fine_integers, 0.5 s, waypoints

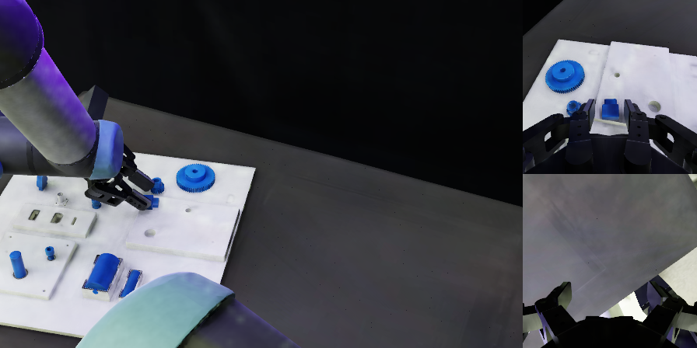R 328 -248 311, -1 1 -100, -67 -75 0, 85. L 517 354 49, 23 -67 -71, -95 -32 -1, 35. Camera -317 -148 911, 71 26 -66, 34 -94 0
32755,-24842,31058,-29323,11208,256,8496,51742,35394,4860,20726,-14928,8639,3499

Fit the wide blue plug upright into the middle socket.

32753,-24841,31050,-29322,11208,259,8495,51591,35499,4283,20738,-14900,8623,3512
